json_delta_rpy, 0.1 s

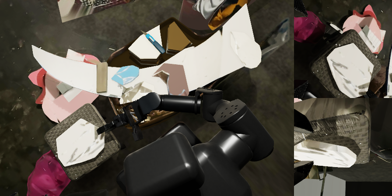R 353 128 40, 23 86 -46, 12 45 89, 30. L 310 471 203, 36 -35 -87, -70 -71 -1, 82. Camera 151 -6 1142, 16 -14 -98, -65 -76 0

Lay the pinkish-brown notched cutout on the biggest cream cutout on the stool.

{"right": {"position": {"x": -4.6, "y": -12.3, "z": 7.5}, "rotation": {"roll": -0.9, "pitch": -0.1, "yaw": 0.3}, "grip": 0.37}}
